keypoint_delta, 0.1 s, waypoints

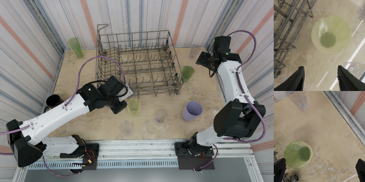R 387 625 523, 24 78 57, 87 9 -49, 91. L -80 669 310, 33 89 30, 59 6 -81, 43. Camera 845, -1 87 49, 100 1 0

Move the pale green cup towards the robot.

L530503501500499494511501490
